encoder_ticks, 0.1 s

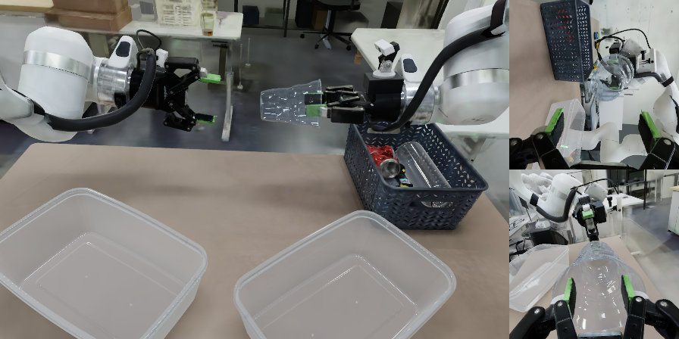R joints 26 7 -22 -124 93 100 -123, 551 -116 253, 8 99 -12, 99 -9 -9, 56. L joints -31 12 22 -116 -93 100 43, 561 65 246, 0 -99 -11, -6 -11 99, 83. Camera -83 20 573, 79 -5 -61, -1 -100 6
2339,2124,1799,637,3103,3186,653,56,1691,2181,2302,723,989,3191,2541,83

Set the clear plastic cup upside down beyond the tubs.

2334,2166,1805,666,3131,3138,612,56,1699,2192,2298,719,960,3164,2541,83
